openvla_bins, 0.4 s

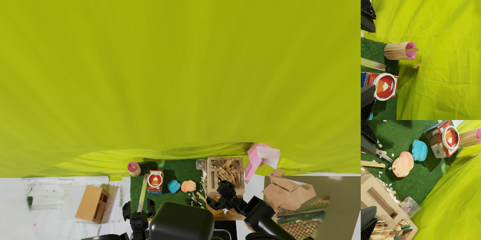R 166 368 1420, -49 -12 86, 65 -71 27, 82. L -210 398 1363, -14 -60 79, 99 -13 7, 82. Camera 1600, 1 -41 -91

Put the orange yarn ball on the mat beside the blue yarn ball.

138 129 116 131 131 142 255 128 128 128 128 128 128 255
